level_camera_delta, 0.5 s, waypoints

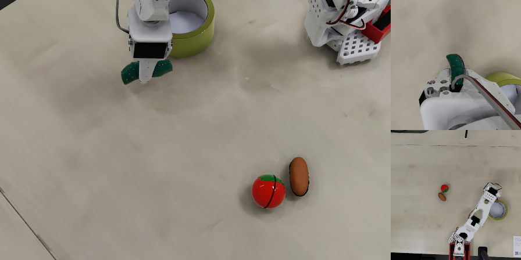R -77 484 333, -21 98 -5, -13 2 99, 22. Camera 530, -1 89 45, 100 2 0

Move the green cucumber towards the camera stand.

R552497498488539502483
